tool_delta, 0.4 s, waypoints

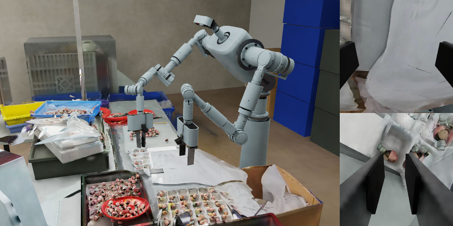R -161 806 1688, 1 97 -23, -76 -14 -63, 23. L 76 723 1381, -1 100 1, -35 -1 94, 88. Camera 857, 0 34 94, 100 0 0

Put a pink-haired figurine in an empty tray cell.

R504505480500500500499 L500500500500500500499
